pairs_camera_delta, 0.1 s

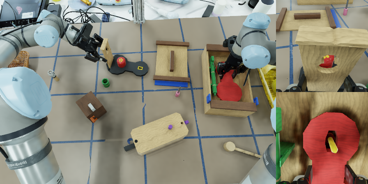R 437 -76 869, 8 55 83, 100 -5 -6, 57. L -155 -185 893, 78 39 50, -19 90 -40, 64. Camera 817, -4 -41 -91

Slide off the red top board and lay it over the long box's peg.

R: position x=-1 y=+3 z=+6 rotation rx=-0.1 ry=+0.1 rz=+0.0 grip=-40 | L: position x=+0 y=+0 z=+0 grip=-40
